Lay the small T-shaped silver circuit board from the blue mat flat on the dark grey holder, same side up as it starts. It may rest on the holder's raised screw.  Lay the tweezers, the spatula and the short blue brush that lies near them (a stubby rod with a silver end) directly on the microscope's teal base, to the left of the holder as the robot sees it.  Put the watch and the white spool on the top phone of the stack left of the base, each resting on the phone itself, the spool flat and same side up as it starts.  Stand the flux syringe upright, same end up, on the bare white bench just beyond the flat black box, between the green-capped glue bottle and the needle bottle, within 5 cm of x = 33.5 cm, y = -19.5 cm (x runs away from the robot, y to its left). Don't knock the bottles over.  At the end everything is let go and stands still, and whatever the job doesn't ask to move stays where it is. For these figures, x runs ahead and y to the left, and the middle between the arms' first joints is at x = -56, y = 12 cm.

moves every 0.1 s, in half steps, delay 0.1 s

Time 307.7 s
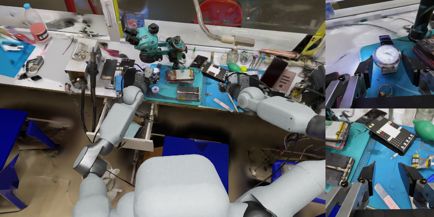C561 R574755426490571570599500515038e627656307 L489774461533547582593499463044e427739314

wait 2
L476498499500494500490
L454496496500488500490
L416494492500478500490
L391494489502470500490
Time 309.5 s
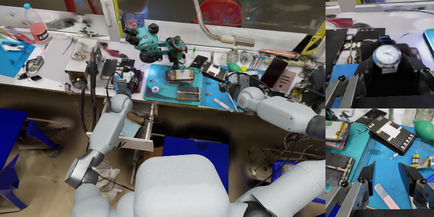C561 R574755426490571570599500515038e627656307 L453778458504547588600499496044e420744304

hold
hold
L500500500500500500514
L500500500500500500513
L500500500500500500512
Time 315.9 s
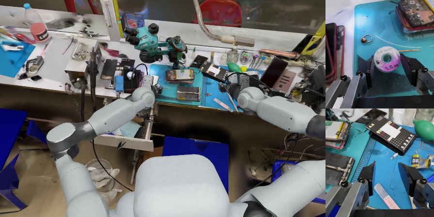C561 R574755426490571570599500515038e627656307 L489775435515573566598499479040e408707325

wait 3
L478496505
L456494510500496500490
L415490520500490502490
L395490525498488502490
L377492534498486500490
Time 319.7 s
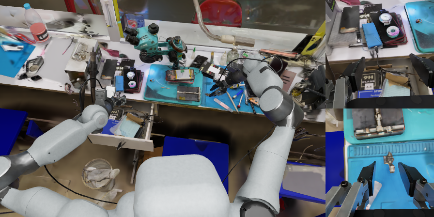C561 R562779427454588510521500598038e595672340 L443756410511568573599500486069e373690289

L510496496
L508496496
L508496496
L504496498
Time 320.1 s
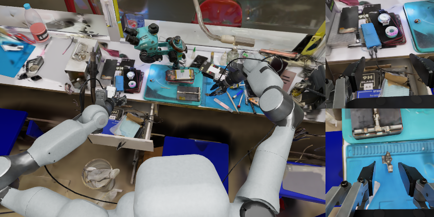C561 R563779427454588510521500598038e595672340 L443756409511568573599500485069e373690289

L504498500
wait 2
R496506500
R492510502500502500500
R490512500
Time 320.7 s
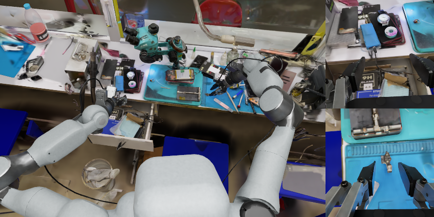C561 R562779427455588511522499598038e594673340 L443756409511568573599500485069e373690289

R488514501498502502500
R488514501
R490514500500502500500
R492512500
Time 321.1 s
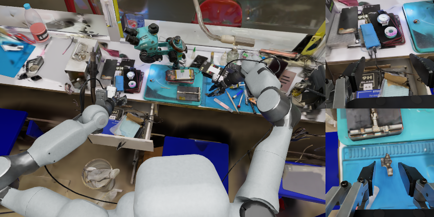C561 R561782428455588511523499597038e593675340 L444756409511568573599500485069e373690289

R494514496
R496514498
R496514498
R496512500
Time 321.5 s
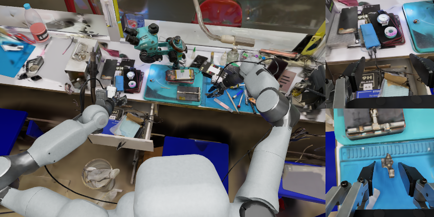C561 R560784428455588511523500597038e593675341 L444756409511568573599500485069e373690289

R498512498
R500500500
R500500500
hold
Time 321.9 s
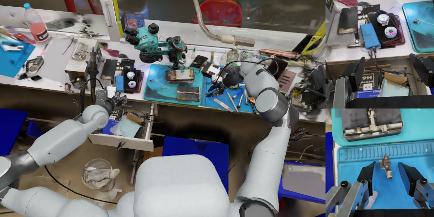C561 R560784428454588512523499597038e593676341 L444756409511568573599500485069e373690289

hold
R498504498
R498506498
R498506498500500500462
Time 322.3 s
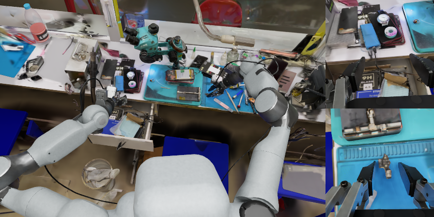C561 R561784429454588512524499597038e593676341 L444756409511568573599500485069e373690289

R498504498502500500462
R500504496500500500474
R502504496498500500484
R504504496500500500483
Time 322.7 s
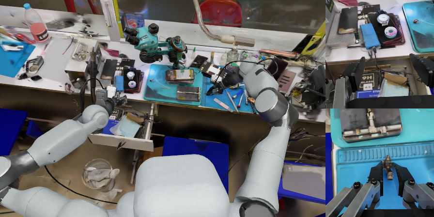C561 R560784429454588512524499597018e593676341 L444756409511568573599500485069e373690289

R502504498500500500483
R500484496
R500464496
R500446502
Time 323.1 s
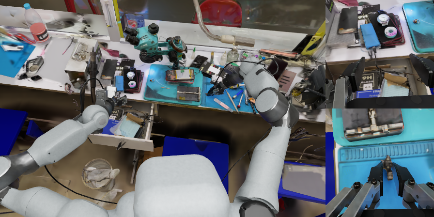C561 R560782428455588511523500597018e593674340 L444756409511568573599500485069e373690289

R502442506
R500466502
R500486502
hold
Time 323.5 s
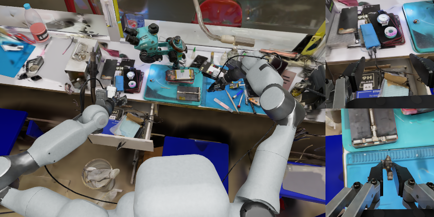C561 R560775428454588511523499597018e594669339 L444756409511568573599500485069e373690289

R502496502
hold
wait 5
R480496495
R462492492
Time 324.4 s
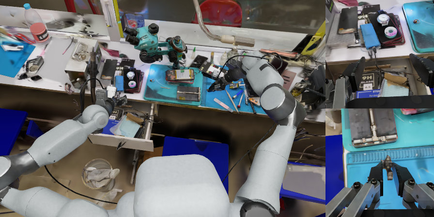C561 R559774428455588512524499597018e594668339 L444756409511568573599500485069e373690289

R427490483
R401490477500500500490
R386496469
R388502469498500502490
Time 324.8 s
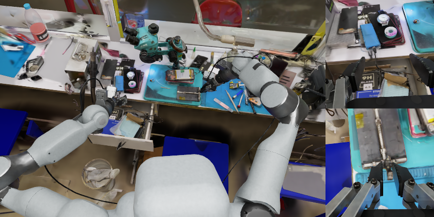C561 R543773425455588513525499597018e592662339 L444756409511568573599500485069e373690289

R423516478
R453526484
R482528495
R490524494
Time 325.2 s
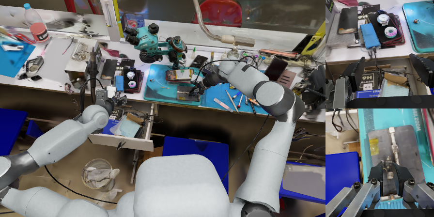C561 R533777422455588512525500597018e589661340 L444756409511568573599500485069e373690289

R494512500
R494502502
R494498504
R494498504
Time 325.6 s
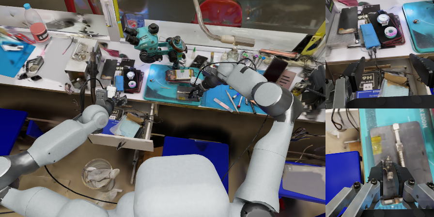C561 R533779421455588512526500597018e589662341 L444756409511568573599500485069e373690289

R494500502
R494500500
R494500500
R496500500
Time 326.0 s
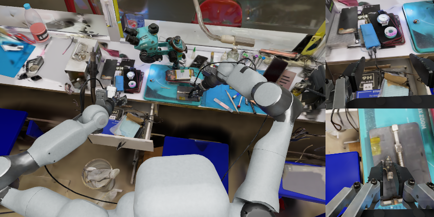C561 R533778422455588512526500597018e589662341 L444756409511568573599500485069e373690289

hold
hold
hold
R500500500500500500514
R500500500500500500512
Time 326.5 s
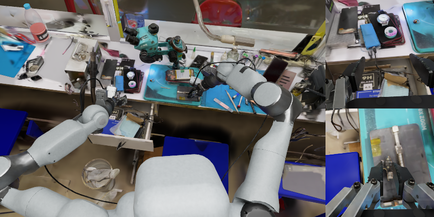C561 R532779422455588512525500597018e589663341 L444756409511568573599500485069e373690289

R500500500500500500509
hold
hold
hold
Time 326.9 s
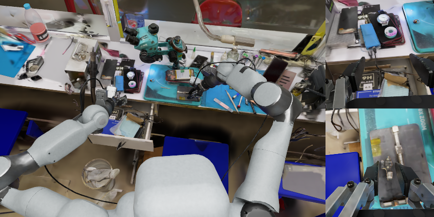C561 R532779422455588512525500597028e590661340 L444756409511568573599500485069e373690289

hold
R506482500500504500500
R514462497500510500500
R546456492500518500500
R569462483500522500500
R599484469498526500500
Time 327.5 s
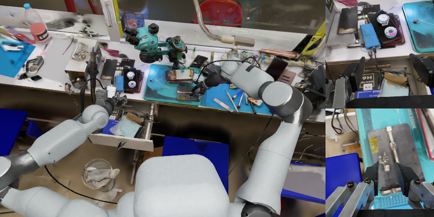C561 R540771421456588518536499593028e597656335 L444756409511568573599500485069e373690289

R614500463498528500500
R624512460498528498500
R622512460498528500500
R610522465498526500506
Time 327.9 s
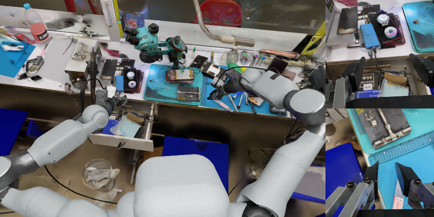C561 R564772414461588526554499584028e611653324 L444756409511568573599500485069e373690289

R605534469498526500506
R573532474500520500505
R553528481500514500500
R521512489
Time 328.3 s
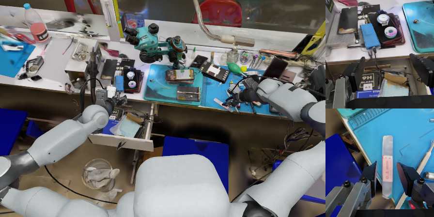C561 R581778410465588532566499575034e619654317 L444756409511568573599500485069e373690289

R510504496
hold
hold
R494514504
R486526511498498500500
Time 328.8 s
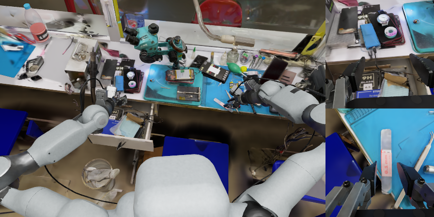C561 R581779410465588532567500574034e620655317 L444756409511568573599500485069e373690289

R488530509
R494524508
R500520502
R500514502
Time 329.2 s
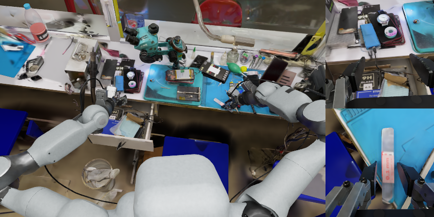C561 R580783411465588531566500575034e618658320 L444756409511568573599500485069e373690289

R500500500
R500500500
hold
hold
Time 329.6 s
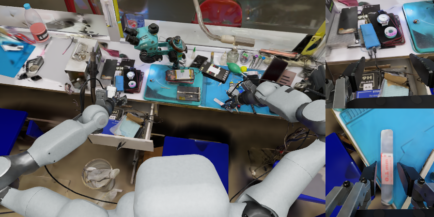C561 R580784411465588531566500575034e618658320 L444756409511568573599500485069e373690289

hold
hold
R500504500
R500506500
R500500500
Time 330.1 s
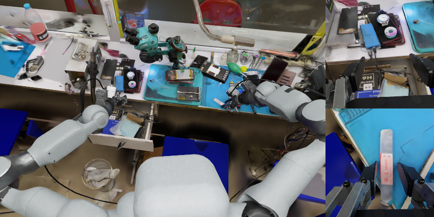C561 R580784412465588531566500575034e617658321 L444756409511568573599500485069e373690289

R500500500
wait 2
R500504500
R500506500
R500506498500500500466
R502506496500500500466
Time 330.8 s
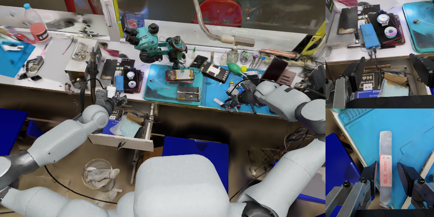C561 R579784412464588531566500575023e617658321 L444756409511568573599500485069e373690289

R502504496500500500477
R502504496500500500483
R504504496500500500483
R504504496500500500483
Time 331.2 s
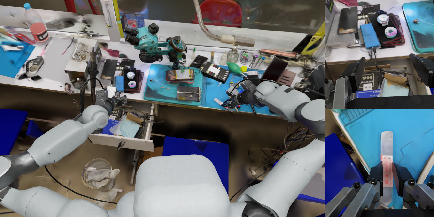C561 R579784412464588531566500575018e617658321 L444756409511568573599500485069e373690289

R502484498
R502464498
R500446502
R498442506
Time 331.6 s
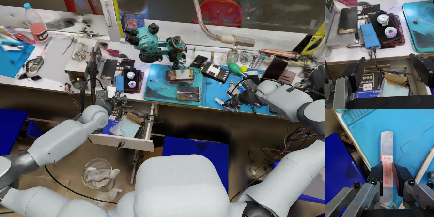C561 R580779411465588531566500575018e618656319 L444756409511568573599500485069e373690289

R498464504
R498484504
hold
hold
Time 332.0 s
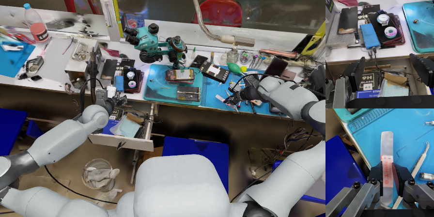C561 R580775412465588531566500575018e618653318 L444756409511568573599500485069e373690289

R498496502
R498496502
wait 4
R478494505500496500490
R455490512500492500490
R413486524500486500490
R387488531500482500490
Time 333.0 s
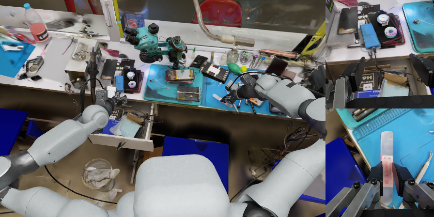C561 R571773414463588529562500578018e613653322 L444756409511568573599500485069e373690289

R370494536500478500490
R368500536500478500490
R366502538500478500490
R366502538500480500490
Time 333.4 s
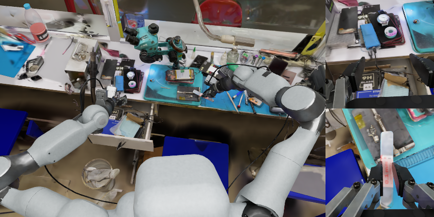C561 R544772421459588522548501587018e598654333 L444756409511568573599500485069e373690289

R366502540502480500490
R366502540502478500490
R366500540500478500490
R368500544502480500490
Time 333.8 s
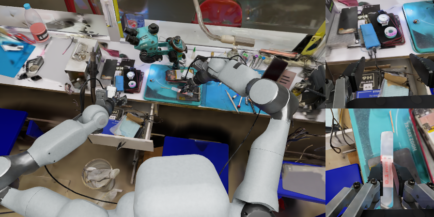C561 R516772427456588515534501594018e578661343 L444756409511568573599500485069e373690289

R380508544502482500490
R394514539502484500490
R435532529502492498490
R467546522504496500490
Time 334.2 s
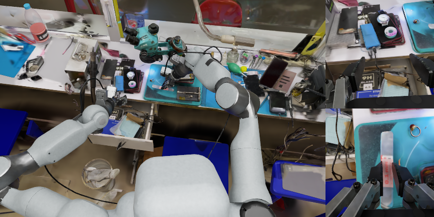C561 R494775433454588510523501597018e560673348 L444756409511568573599500485069e373690289

R492544510e488554501
R498532502e498538500
R494510502
R500504504
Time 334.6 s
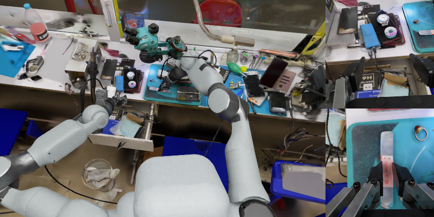C561 R493782434454588510522500598018e556681348 L444756409511568573599500485069e373690289

hold
hold
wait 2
R498500500500500500514
R498500500500500500512
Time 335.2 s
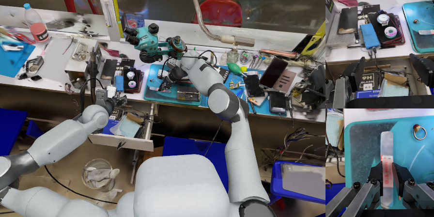C561 R493782435454588511522500598019e556682348 L444756409511568573599500485069e373690289

R498500500500500500510
hold
hold
hold
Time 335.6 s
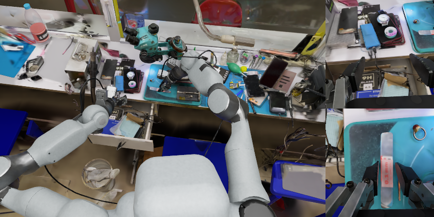C561 R493782435454588511522500598029e558680348 L444756409511568573599500485069e373690289

hold
R502480498500506500500
R506460498500512500500
R528440493500518500500
R547438488498524500500
R581462476498528500500
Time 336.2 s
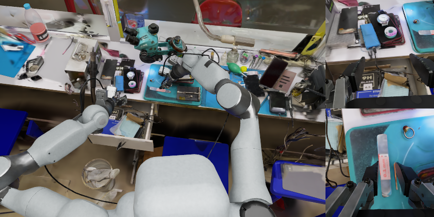C561 R499772435457589517536500593029e568670346 L444756409511568573599500485069e373690289

R603488467500530500500e619450468
R620504458498530500500e620464460
R614504457496530502500
R618502460498532502500
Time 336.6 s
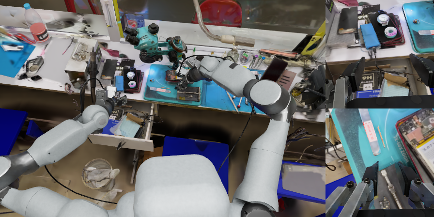C561 R523770430462588527556499583029e590660339 L444756409511568573599500485069e373690289

R624504462498532500500
R624504462498532500500e576470446
R622502464498534500500e565470445
R629504466500534500500
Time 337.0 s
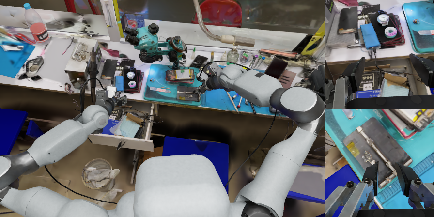C561 R549771424469588535575500566029e607656328 L444756409511568573599500485069e373690289

R627504466500532500500
R624506464498532500495
R623506466498534500495e549488444
R617520470500534500500e538494454
